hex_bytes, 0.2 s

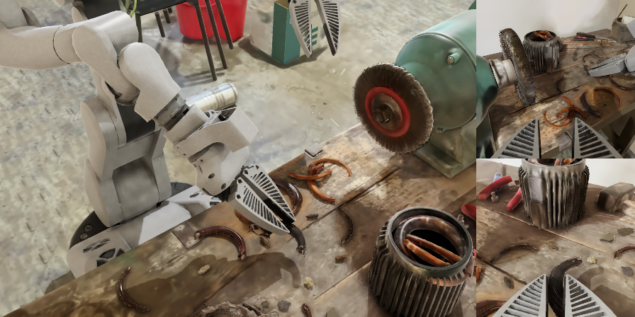R 72 720 611, 69 65 -33, -43 0 -90, 19. L 155 590 926, 13 56 -82, -99 0 -16, 39. Base. Camera 770, 0 69 73, 100 0 0

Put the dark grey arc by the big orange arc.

81C8178067DC810803E13800800800800800800AA4800800800
